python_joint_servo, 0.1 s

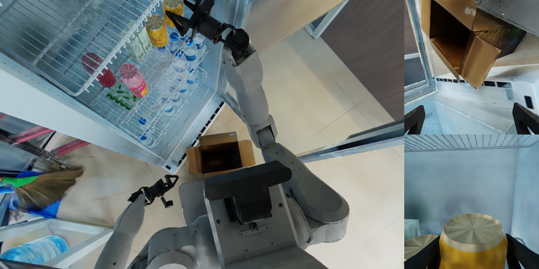R joints -39 -1 14 107 -23 -42 19, 675 39 1163, 66 72 21, 74 -67 -1, 62. L joints -53 54 1 -121 -80 -36 4, 208 235 530, 23 -70 -67, -22 64 -74, 89. Camera 169 86 1746, 19 -5 -98, -25 -97 0
right.servo_j([-0.686, -0.014, 0.245, 1.860, -0.406, -0.740, 0.332])
right.gripper.move(0.062)
left.servo_j([-0.928, 0.946, 0.020, -2.108, -1.391, -0.636, 0.070])
left.gripper.move(0.089)

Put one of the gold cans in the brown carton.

right.servo_j([-0.623, -0.027, 0.213, 1.942, -0.422, -0.701, 0.342])
right.gripper.move(0.046)
